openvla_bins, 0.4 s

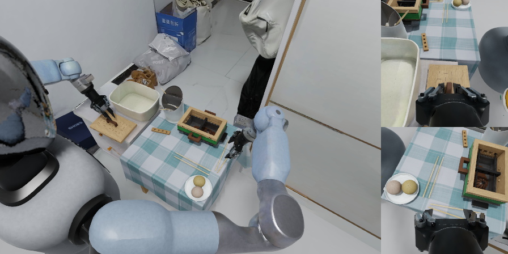R 163 102 1038, -34 42 84, 26 -82 52, 75. L -402 -48 1204, 50 73 46, -48 68 -55, 22. Camera 1001, 0 -62 -78

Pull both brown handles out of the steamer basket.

121 90 142 139 130 71 187 172 136 118 127 130 125 53
